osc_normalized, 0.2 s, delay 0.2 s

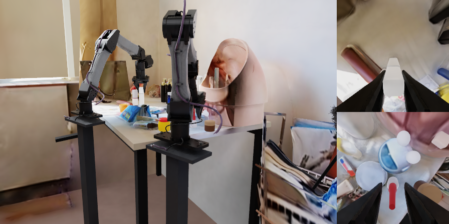R 244 -180 53, 38 10 -92, 26 -97 0, 45. L 442 397 94, 19 17 -97, 63 -77 -1, 32. Camera -655 -873 305, 71 67 -20, 69 -73 0

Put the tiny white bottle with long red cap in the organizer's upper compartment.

[-0.004, -0.001, 0.015, 0.002, -0.006, 0.000, 1.00, 0.000, -0.001, 0.025, 0.000, -0.001, -0.014, 0.68]
